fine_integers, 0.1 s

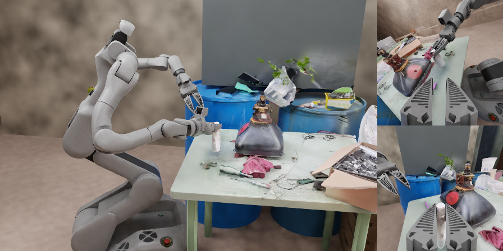R 437 -43 157, 66 70 -25, 73 -69 0, 26. L 378 143 181, 29 -70 -65, -93 -6 -36, 42. Base. Camera -11 -1832 827, 16 93 -34, 99 -17 0
43738,-4313,15722,-19845,-8551,-15342,2577,37777,14269,18063,17608,-19436,11424,4208,0,0,0

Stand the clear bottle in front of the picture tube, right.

44300,-3630,14177,-19636,-8769,-15260,0,37760,14273,18057,17611,-19440,11397,4382,0,0,5
